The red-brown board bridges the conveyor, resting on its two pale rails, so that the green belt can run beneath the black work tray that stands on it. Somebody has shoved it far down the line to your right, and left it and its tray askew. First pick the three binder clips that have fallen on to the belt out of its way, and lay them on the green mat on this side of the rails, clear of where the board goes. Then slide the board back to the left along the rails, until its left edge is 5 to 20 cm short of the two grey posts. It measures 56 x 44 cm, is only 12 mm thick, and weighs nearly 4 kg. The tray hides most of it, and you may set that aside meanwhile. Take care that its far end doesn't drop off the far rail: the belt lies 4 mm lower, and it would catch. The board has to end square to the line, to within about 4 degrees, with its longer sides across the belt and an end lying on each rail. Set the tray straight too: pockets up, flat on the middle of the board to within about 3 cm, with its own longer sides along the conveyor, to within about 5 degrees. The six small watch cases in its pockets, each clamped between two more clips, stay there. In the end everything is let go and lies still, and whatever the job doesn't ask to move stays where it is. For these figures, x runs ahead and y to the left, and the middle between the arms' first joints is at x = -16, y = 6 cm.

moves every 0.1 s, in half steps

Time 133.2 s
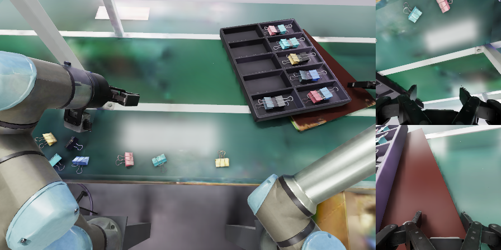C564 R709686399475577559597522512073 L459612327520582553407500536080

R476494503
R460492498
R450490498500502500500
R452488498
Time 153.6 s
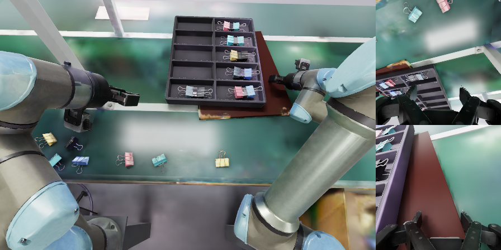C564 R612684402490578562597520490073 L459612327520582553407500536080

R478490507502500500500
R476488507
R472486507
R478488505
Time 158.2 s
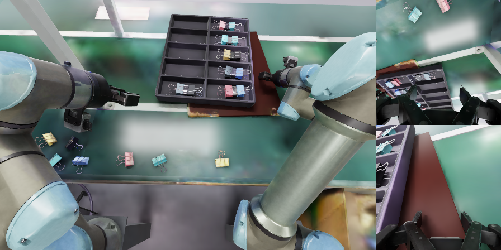C564 R601684405493579561597520486073 L459612327520582553407500536080

R466490506
R474492505
R474492505
R466490508
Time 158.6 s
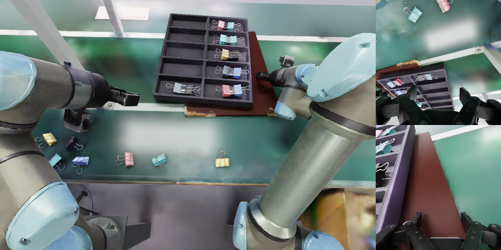C564 R598685405493579561597520485074 L459612327520582553407500536080

R474490507
R476490505502500502500
R478492505
R470488505
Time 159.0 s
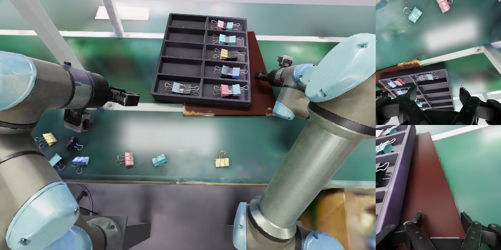C564 R596685406493579561597520485073 L459612327520582553407500536080

R468488508
R466486508
R456484508
R476488507502500500500
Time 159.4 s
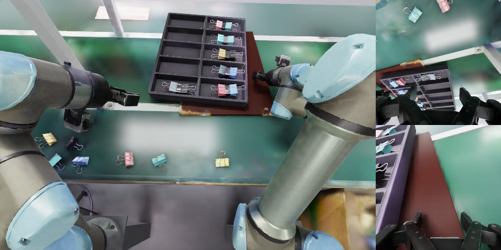C564 R594685406493579561597520485073 L459612327520582553407500536080

R468486508
R464486510
R472486507
R460482510
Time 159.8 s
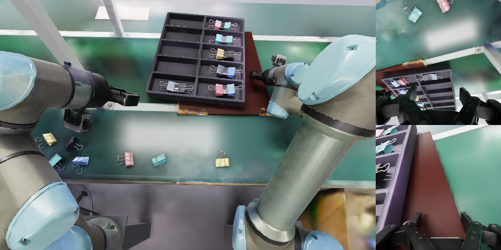C564 R590685406494579561597520484074 L459612327520582553407500536080

R476488507
R476490507
R476490507504500502500
R478492507
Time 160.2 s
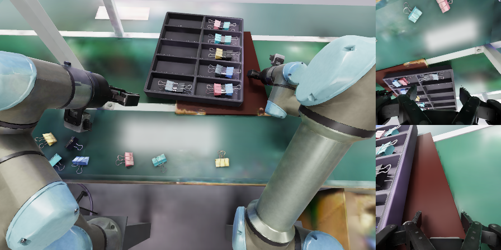C564 R588684407494579561597520484073 L459612327520582553407500536080

R474492507
R468492508
R472494505
R474494505
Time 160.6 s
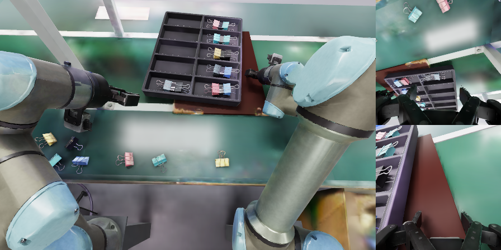C564 R585684408495578562596520483074 L459612327520582553407500536080

R474496505500500500500
R478496505
R476496503
R476496503
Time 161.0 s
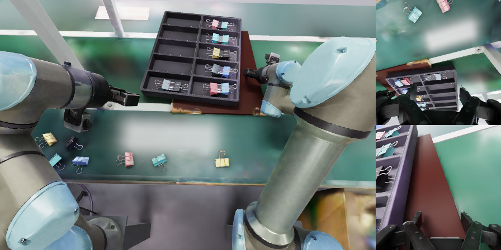C564 R584684408496579562596519482074 L459612327520582553407500536080

R474496503
R476496505
R476496505
R474496505
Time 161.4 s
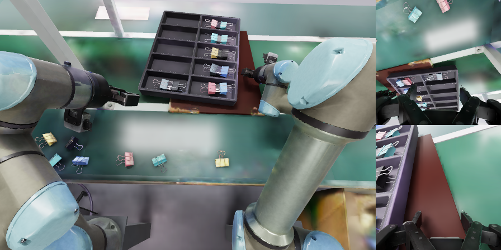C564 R581684409496579562596519482074 L459612327520582553407500536080

R476496503502500502500
R476496503
R476496503
R476498503
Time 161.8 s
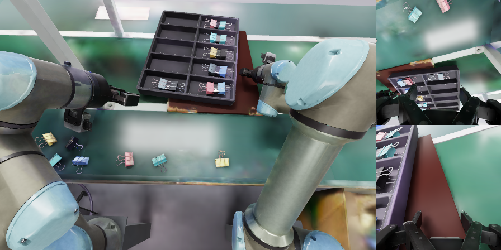C564 R580684409496578562596520481074 L459612327520582553407500536080

R474498503
R480498503
R472496505
R470496505
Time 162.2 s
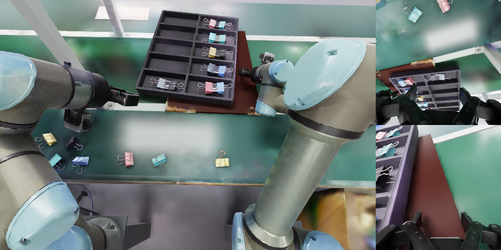C564 R578684409496578562596520481074 L459612327520582553407500536080

R476496503
R480496503
R480496503
R480496503500500502500
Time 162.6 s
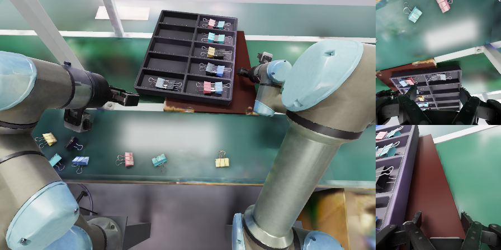C564 R576684409496578562596520481074 L459612327520582553407500536080

R484496503
R484496503
R482496503
R478494505
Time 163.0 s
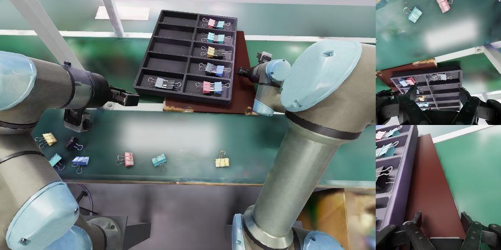C564 R576684409497579562596520480074 L459612327520582553407500536080

R482494503
R484494503
R484494503
R484494503
R482496503
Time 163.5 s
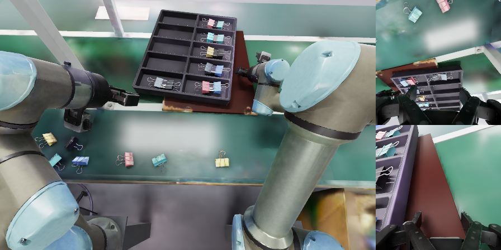C564 R575684409497579562596520480074 L459612327520582553407500536080

R484496503
R482494503
R484496503
R480494503
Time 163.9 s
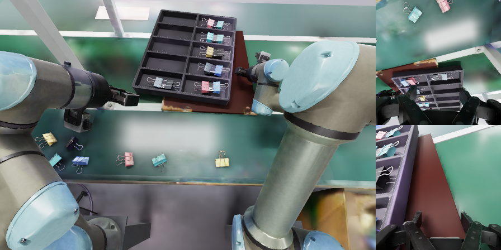C564 R574684410497579562596520480074 L459612327520582553407500536080

R484494503
R484496503
R488496503
R488496503
R490496502
R500500500500500500500
hold
R502500498
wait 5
R507498518
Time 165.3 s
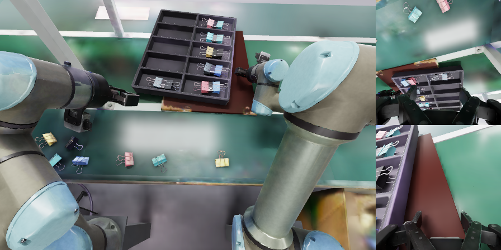C564 R574684409496579562596520480073 L459612327520582553407500536080

R514498535502502500500
R513502565504504502500
R506508578504506502500
R502510576504506502500
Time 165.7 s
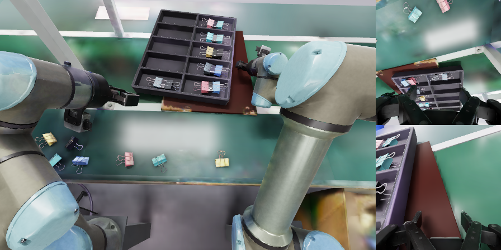C564 R576684421497577564595521478073 L459612327520582553407500536080

R499508560
R499506530
R499504512
R500504498
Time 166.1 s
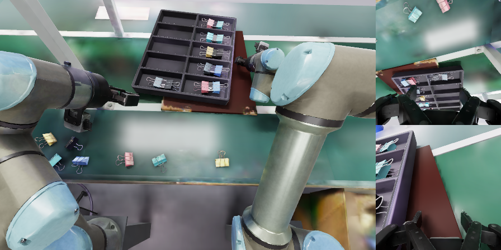C564 R576684427498577564595521477073 L459612327520582553407500536080

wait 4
R498506500
R494508500
R490506500
R488500503
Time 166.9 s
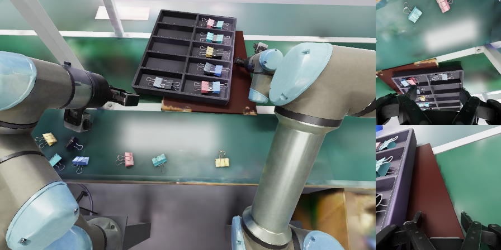C564 R575685427498577564595521477073 L459612327520582553407500536080

R488496503
R488494503
R486494501
R484490503
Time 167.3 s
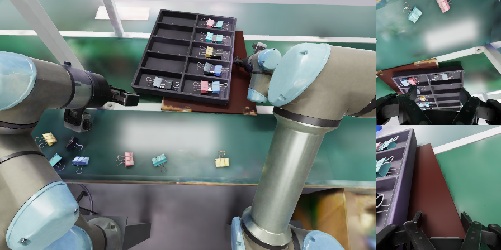C564 R574685427499577564595521477073 L459612327520582553407500536080

R480490503
R476488503
R474488503
R474488503
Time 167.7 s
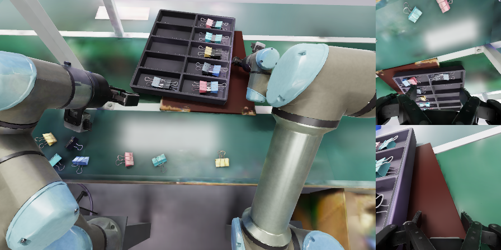C564 R573685427499577563595521476074 L459612327520582553407500536080

R476488505
R476488505
R476488505
R476490505
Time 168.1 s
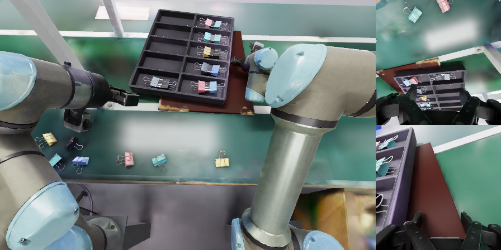C564 R571685427499577563595521476073 L459612327520582553407500536080

R470486505
R472488505
R476488505
R474490505
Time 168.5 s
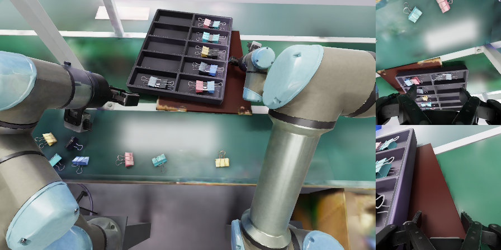C564 R569685427499577563595521476073 L459612327520582553407500536080

R472490505
R468486506
R466484508
R458482508
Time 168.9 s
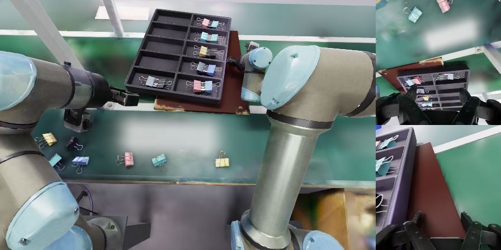C564 R567686427499578563595520476073 L459612327520582553407500536080

R470484507
R458482510
R472484507
R460482508
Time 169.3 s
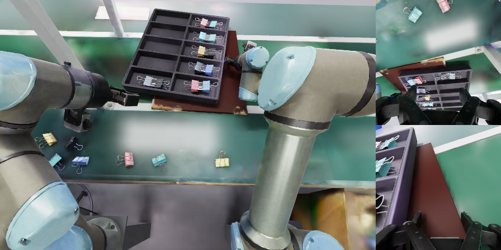C564 R564686428499577563595521476073 L459612327520582553407500536080

R474486505
R468484508504500502500
R470484507
R462482508
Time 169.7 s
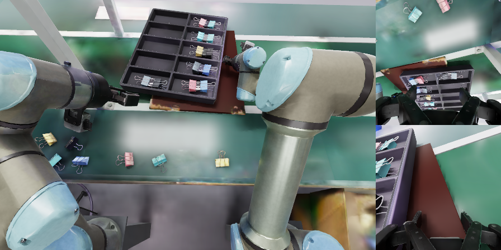C564 R562686428499577564595521475073 L459612327520582553407500536080

R470484505
R458482508
R470484507
R462482508
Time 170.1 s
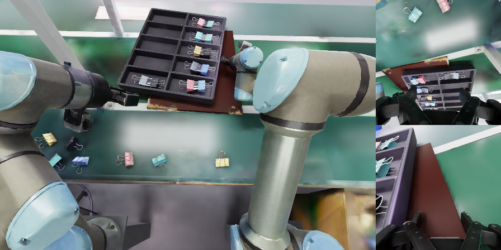C564 R560686428499577564595521475073 L459612327520582553407500536080

R470482507
R460482508
R470484505
R460482508
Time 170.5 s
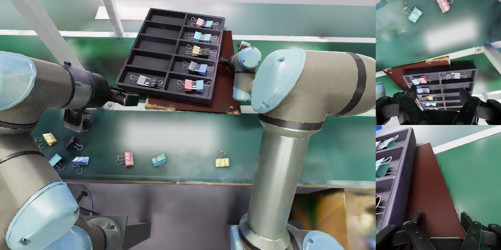C564 R558686429499577564595521475073 L459612327520582553407500536080

R462480508
R460482508
R456478508
R454480508
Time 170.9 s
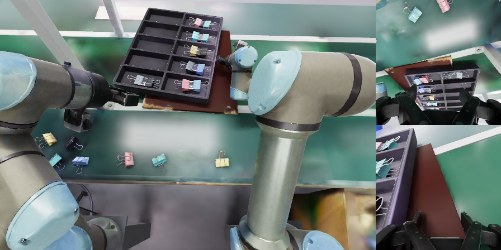C564 R555686429500577564595521475073 L459612327520582553407500536080

R468482506
R452480506
R500500500500500500500
hold
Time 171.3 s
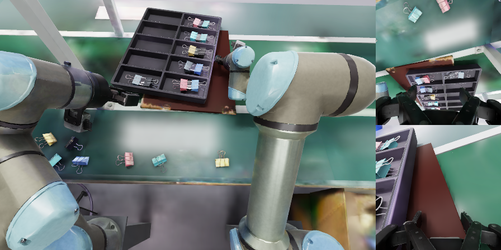C564 R552686429500577564595521475073 L459612327520582553407500536080

R520500499
R514498499
R512498497
hold
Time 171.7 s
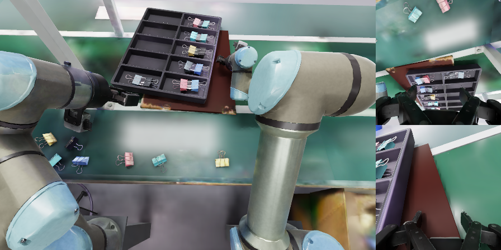C564 R555686429499577564595521475073 L459612327520582553407500536080

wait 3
R496494504
R490492508
R486490509
R486490505
R488492503
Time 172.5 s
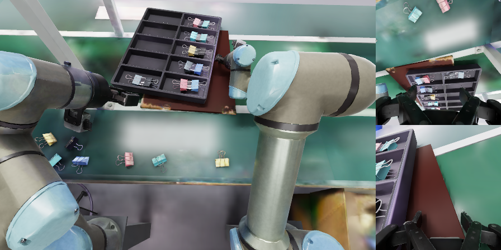C564 R553685430499577563595521475073 L459612327520582553407500536080

R486490503
R486490505
R482490503
R478490505
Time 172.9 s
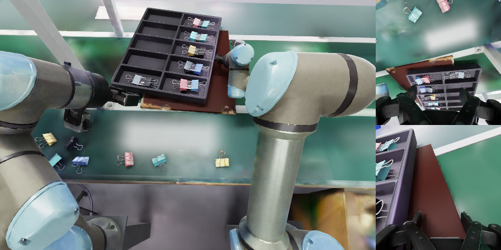C564 R552685430500578563594520474073 L459612327520582553407500536080

R476488503
R476490505
R472486505
R470488505
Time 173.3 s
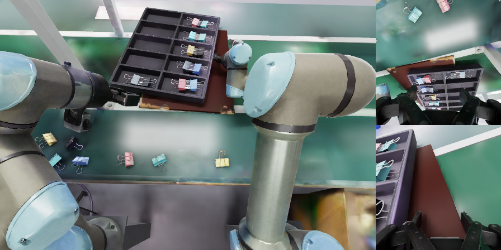C564 R550685431501578563594520474074 L459612327520582553407500536080

R474490503
R476492505
R476492503
R476494503
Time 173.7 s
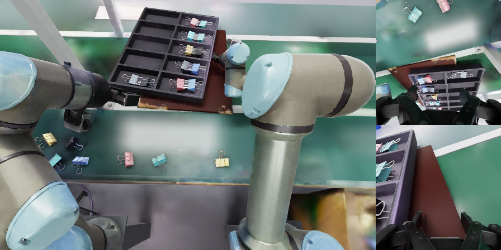C564 R548684431501578563594520474074 L459612327520582553407500536080

R476494503
R480494503
R480494503
R480494503
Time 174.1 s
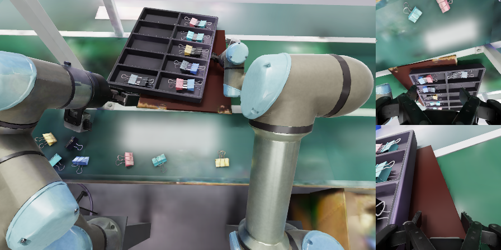C564 R547684431501578563594520474074 L459612327520582553407500536080

R480494503
R482494501
R484494501
R482494501
R482494501
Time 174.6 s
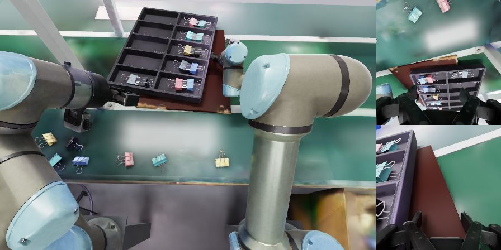C564 R546684431501578563594520474074 L459612327520582553407500536080

R480494501
R482494501
R482494503
R484494503
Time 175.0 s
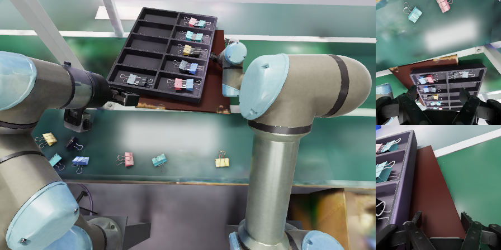C564 R545684431501578563594520474074 L459612327520582553407500536080

R482494503
R482496501
R482496501
R482496501
R482496501
R482496501
R482496501
R482496501
R484496501
R486496501
R500500500500500500500
hold
R502500500
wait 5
R504488498 L501506516500504502500
R508476496 L502514532498510504500
R518448489 L505526570494522510495
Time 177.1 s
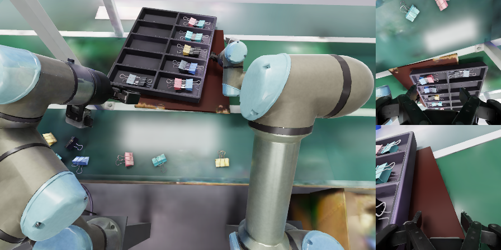C564 R546682431501578563594520474073 L459614331521583552408498540079

R525430485 L508534594493532512495
R539412470 L510544620491540516491
R544408460 L510548626491542518500
R553410445 L508550634489544521492
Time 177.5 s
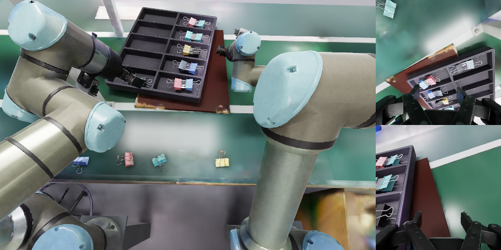C564 R553668425501578563594520474073 L461622353523588541421492561070

R555418437 L508550634489544519500
R559428425 L508550634489544519493
R558432421 L510550632489544519500
R560436419 L508552632489544519493
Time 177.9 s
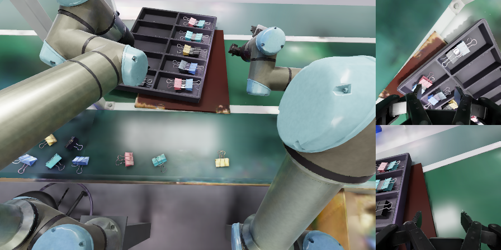C564 R564655411501578563594520474073 L463631377522593528443489581063

R560436421 L508550632489544519500
R560436419 L508552632489544519492
R560436419 L508550632489544519495
R560438419 L506552632489542519492
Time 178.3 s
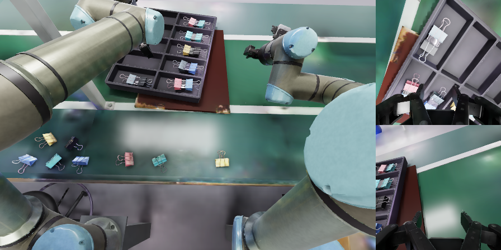C564 R575644396501578563594520474073 L464640402517597516469490595055

R560438419 L506552632491542518500
R560438419 L508554632489544519492
R558438421 L508552632489544519500
R553444429 L505566610489544519492
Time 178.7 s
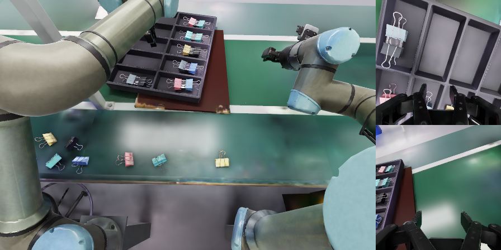C564 R586633382501578563594520474073 L466649426508599506498494600046

R547450438 L502582588491542518500
R532464454 L500578544493532514495
R522474467 L503562520494522510500
R509488484 L502532498496510504500
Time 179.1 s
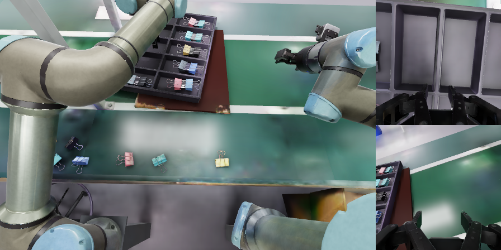C564 R592627374501578563594520474073 L466661434501600501517499599041

R506494494 L500516500
hold
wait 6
L502520498
L504538496
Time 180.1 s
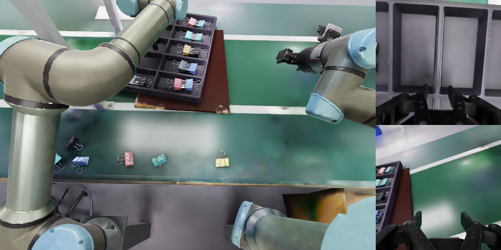C564 R592627373501578563594520474073 L466664434500600500518500598041

L506564496
L506574496
L504570498
L502558498
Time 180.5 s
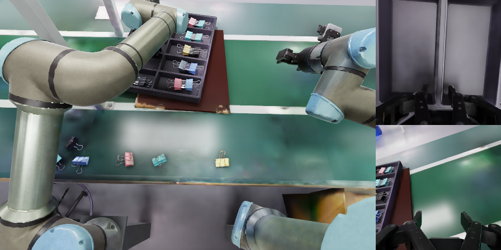C564 R592627373501578563594520474073 L466676434500600500518500598041

L502532498500502502460
L502516498500502502460
L502502500500502500460
L500500500500500500476
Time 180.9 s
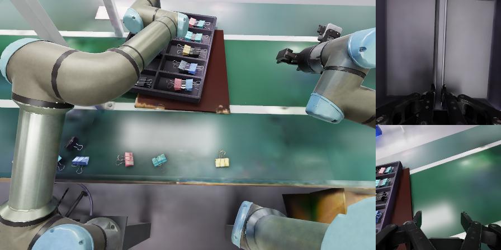C564 R592627373501577563594520474073 L467679433500600500518500598012

L500500500500500500487
L500500500500500500487
L500500500500500500487
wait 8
L502490498
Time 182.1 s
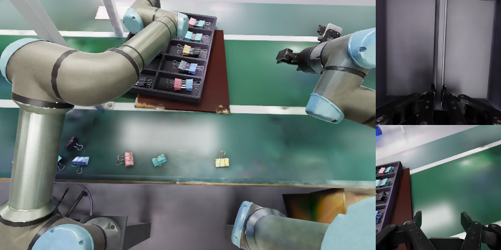C564 R592627374501577563594520474073 L467679433500600500518500598013

L504478498
L523478487500488500490
L543478480502478500490
L559486469502470500490
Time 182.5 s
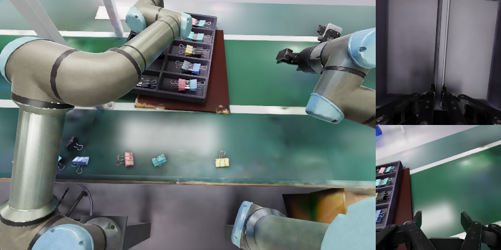C564 R592627374501577563594520474073 L470677431499600499512501599013

L559488469502470498490
L559490471502470498490
L557490471502470498490
L555490473502468500490
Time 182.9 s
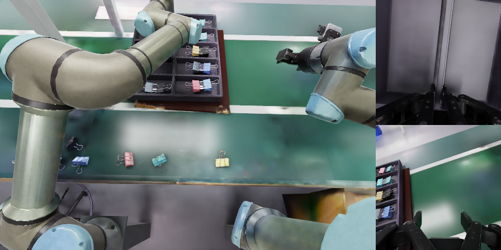C564 R592627374501577563594520474073 L481677425500600500490500600013

L551490476502468500490
L547492480502468500490
L545492480502470500490
L545492480502468498490
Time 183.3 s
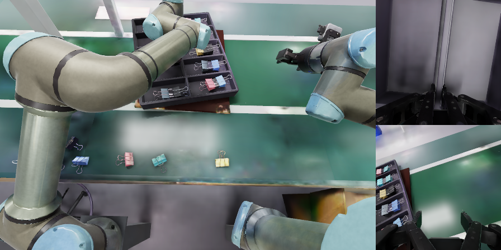C564 R592627374501577563594520474073 L490677420499600500470500595013

L545490482502468498490
L541490484500468498490
L539490486500470500490
L535490488500468500490
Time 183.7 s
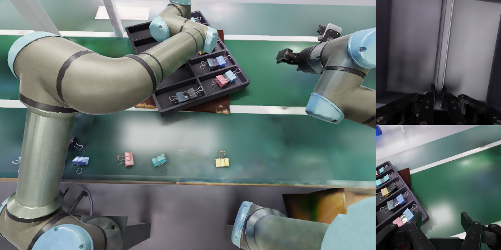C564 R592627374501577563594520474073 L497677417500600499451500587013

L536492490502468500490
L532492492502468500490
L532492492502470498490
L530492495502468498490
